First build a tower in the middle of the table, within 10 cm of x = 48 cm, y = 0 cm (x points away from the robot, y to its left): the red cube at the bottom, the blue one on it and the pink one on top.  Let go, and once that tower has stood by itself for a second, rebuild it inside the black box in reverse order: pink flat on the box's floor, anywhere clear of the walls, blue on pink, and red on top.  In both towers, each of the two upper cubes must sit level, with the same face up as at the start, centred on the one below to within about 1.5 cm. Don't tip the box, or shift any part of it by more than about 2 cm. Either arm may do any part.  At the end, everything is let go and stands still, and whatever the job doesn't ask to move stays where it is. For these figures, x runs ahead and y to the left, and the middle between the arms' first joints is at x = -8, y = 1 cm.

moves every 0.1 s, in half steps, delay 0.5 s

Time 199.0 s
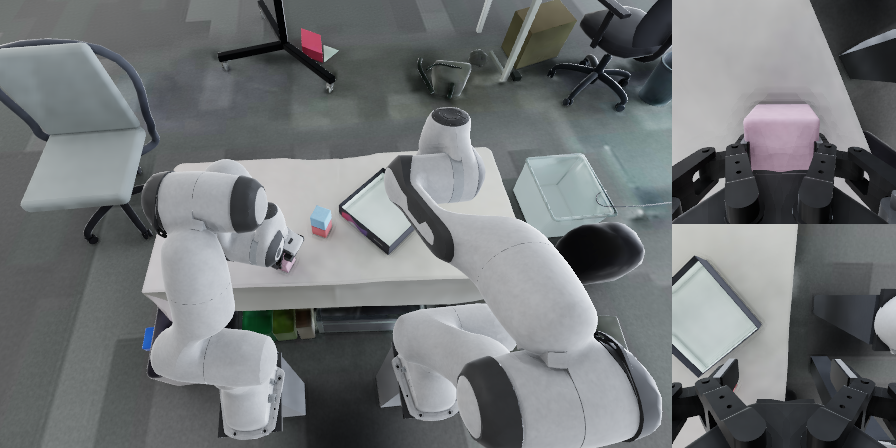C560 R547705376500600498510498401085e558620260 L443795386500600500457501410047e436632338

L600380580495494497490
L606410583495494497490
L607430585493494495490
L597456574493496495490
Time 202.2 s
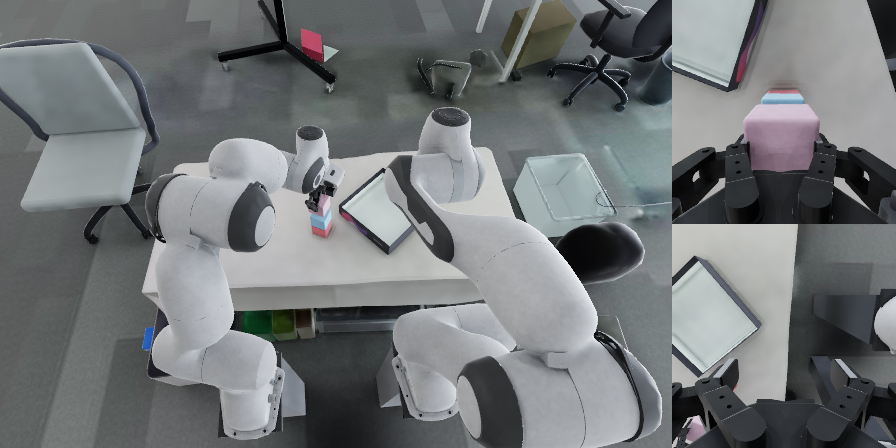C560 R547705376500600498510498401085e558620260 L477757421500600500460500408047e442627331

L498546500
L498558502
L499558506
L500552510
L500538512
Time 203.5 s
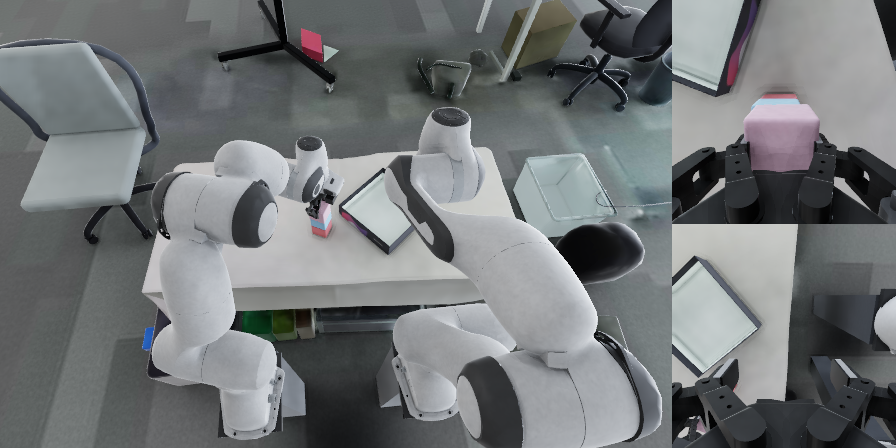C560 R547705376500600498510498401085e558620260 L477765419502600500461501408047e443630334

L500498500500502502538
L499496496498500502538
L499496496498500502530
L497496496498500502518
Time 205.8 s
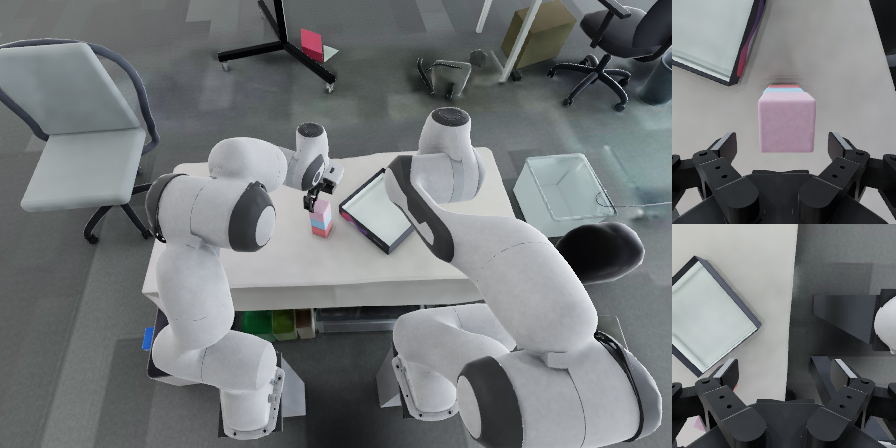C560 R546705376500600498509498400085e558620261 L471748421498600500461499408085e440624326

R344560609495528503500 L343520419503504493500
R345566611495528503500 L355526427505504495500
R344568609495528505500 L362530432507504494500
R346572606495530505500 L387534443507504494500
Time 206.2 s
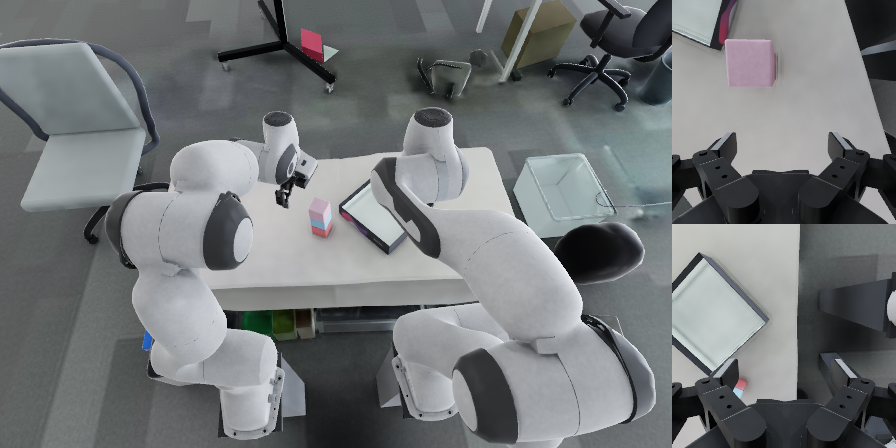C560 R535708382501600501500501400085e556617268 L449742414498600498462497408085e434618316

R350576606495528505500 L407536453507504494500
R356584605496528503500 L442532467507504494500
R360590606498526500500 L469528480507504494500
R371602597500524500500 L492520491507504494500
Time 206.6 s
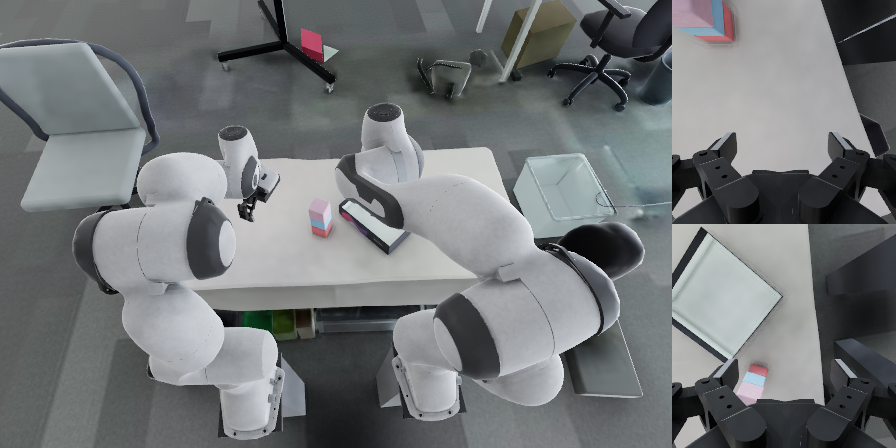C560 R514716396502600501486502401085e551613288 L423745404498600497462496408085e429616309

R379608590500522500500 L502514498505504495500
R406608572500516500500 L504510501505504497500
R428602559500512500500 L504510501505504497500
R456578544500508500500 L504510501505504497500
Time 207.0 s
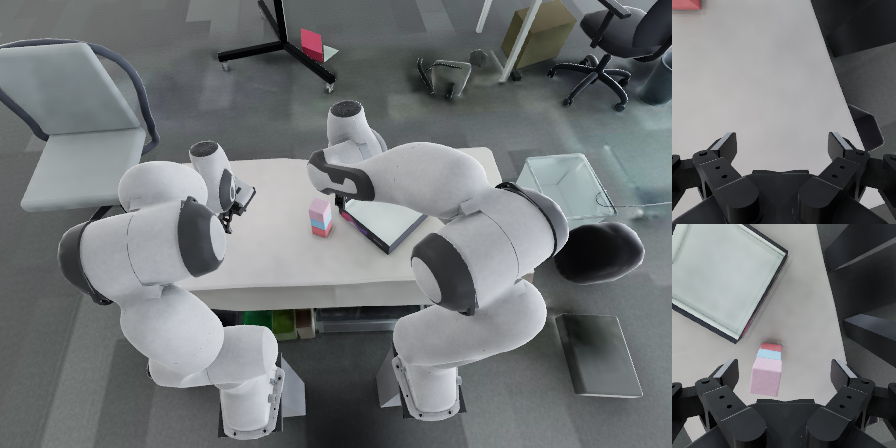C560 R492728409500600500471500404085e544616314 L409750397498600497462497408085e426615308

R474556534502506500500 L504510501505504497500
R487530527 L504508499503504495500
R493512524506502499500 L502508500
R492504520505502497500 L500504500
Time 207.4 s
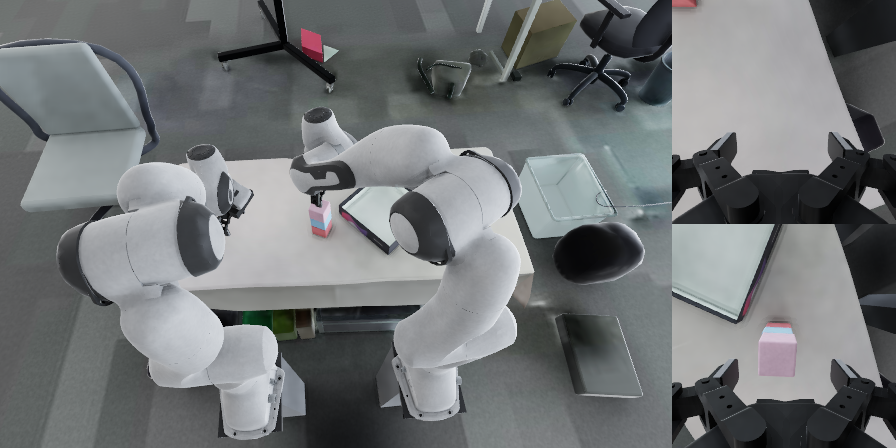C560 R479744417500600499463498407085e540622331 L409750397499600498462497408085e426615308

R491502518
R493502516
R493504516
R495506513
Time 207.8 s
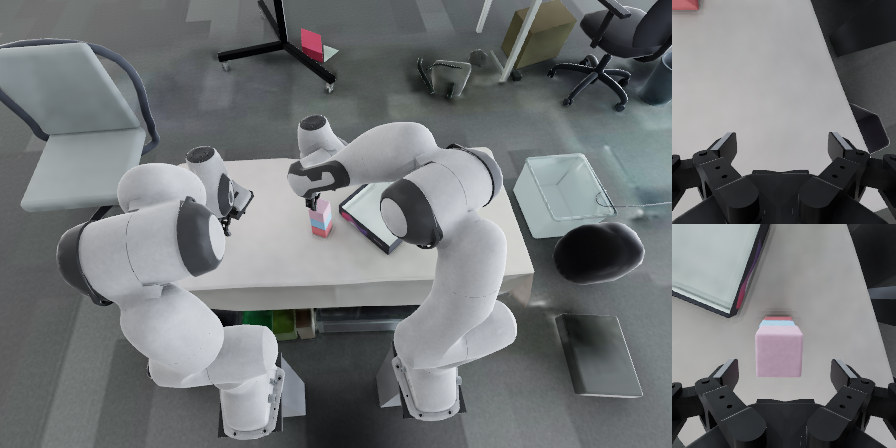C560 R477749418499600498462497408085e538625337 L410751397500600499460499408085e426615308

R494508509
R495508507
R499506504
hold
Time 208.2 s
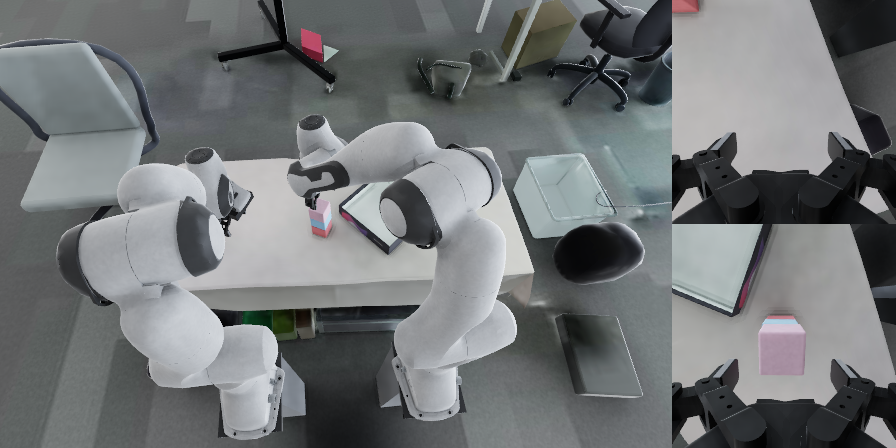C560 R477748420500600499461500408085e538626338 L410751397501600500460500408085e426615308

hold
hold
R500496498
R500496498
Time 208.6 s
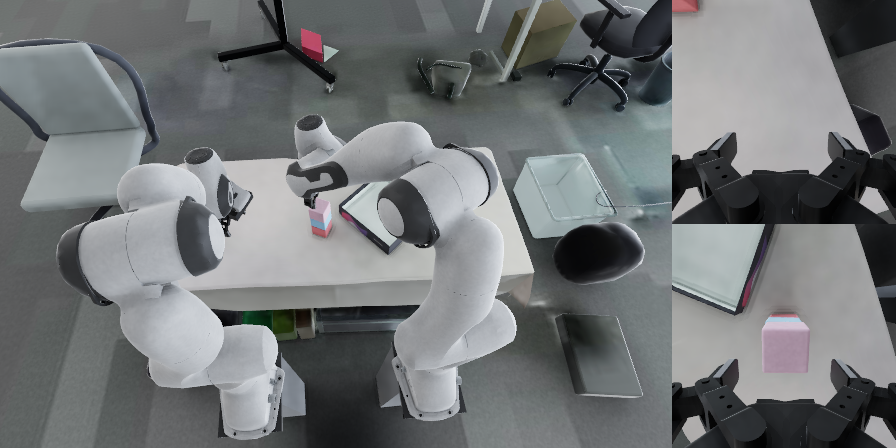C560 R476749421501600500461500408085e537626338 L410752397501600499460500408085e426615308

R502496498
R502496498
R501498496
R502498498
R502498498
R502498498
R501498496
R501510496
R501524494
R501558494500502500500
R500590492
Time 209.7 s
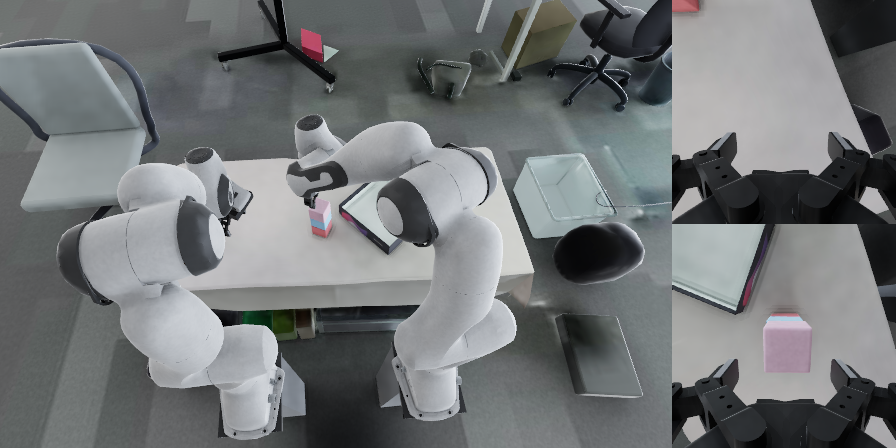C560 R476750421501600500461500408085e537627339 L410752397501600499460500408085e426615308

R501606494
R499608496
R500586500
R499560504
R499532506
R498514509
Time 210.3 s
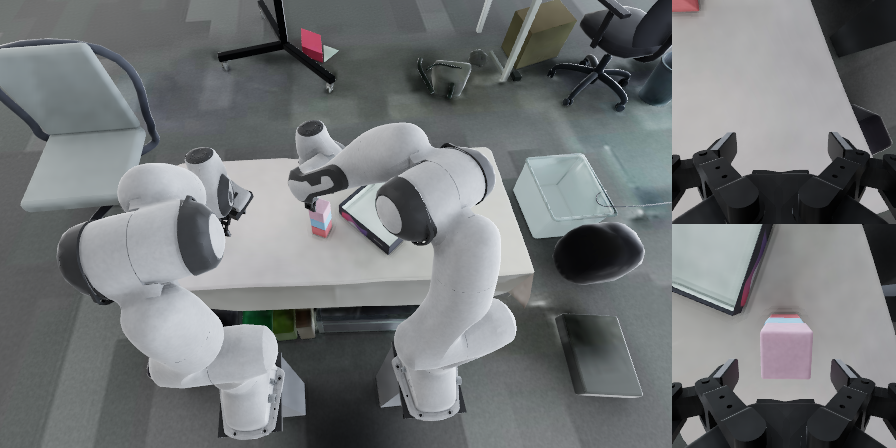C560 R476759420500600500461501408085e536629342 L410752397501600499460500408085e426615308

R498504509
R498504509
R498504509500502500460
R500506508500502500460
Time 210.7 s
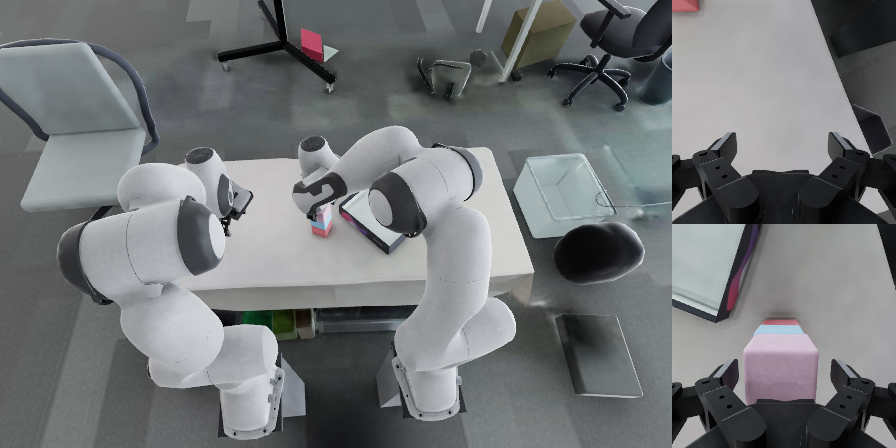C560 R477768419500600499461499408085e534633346 L410752397501600499460500408085e426615308

R499506506500502500460
R499506504500502500460
R498508502500500500460
R498508500500500500460
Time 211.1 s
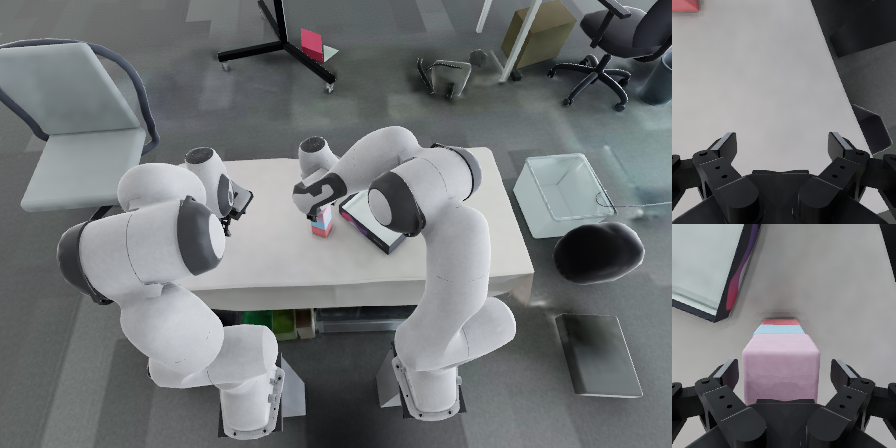C560 R477768419500600500461500408083e534633346 L410752397501600499460500408085e426615308

R498506500500500500460
R498502500500500500460
hold
hold
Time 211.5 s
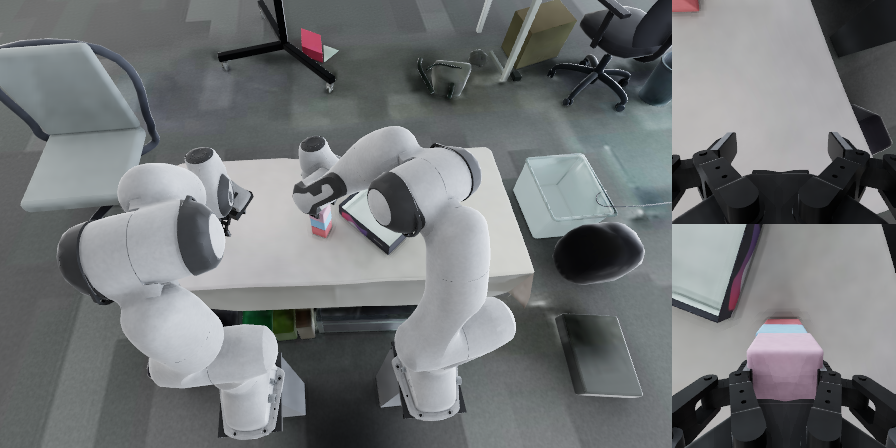C560 R477768420500600500460500408046e534633347 L410752397501600499460500408085e426615308

hold
hold
R500486500
R500472500
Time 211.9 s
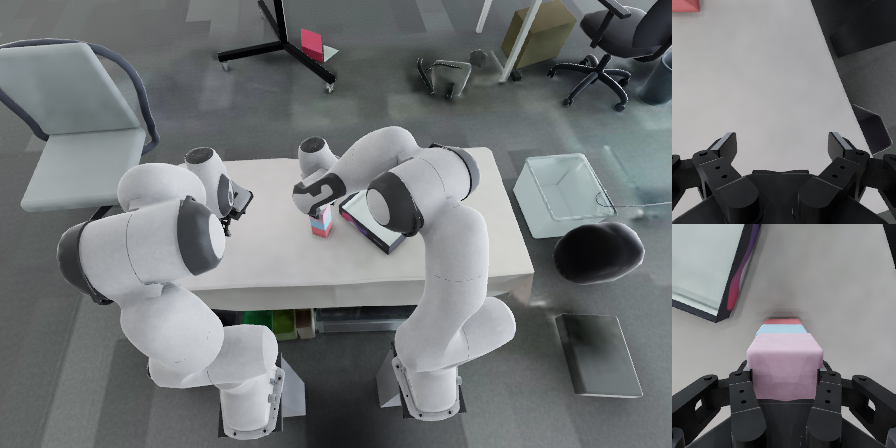C560 R476768420500600500460500408046e533634347 L410752397501600499460500408085e426615308

R524446505
R547424509
R601428516
R649440523
R682468524
R693494518495500503490
R686514512493500504490
